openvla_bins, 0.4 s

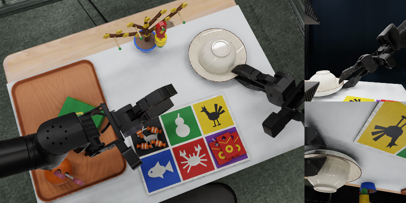R 263 -87 908, -57 -38 72, -43 -62 -66, 21. L 66 -24 747, 86 -49 14, 0 27 96, 108. Camera 877, 0 -26 -96

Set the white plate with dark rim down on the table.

140 135 103 128 128 128 52 128 128 128 128 128 128 255
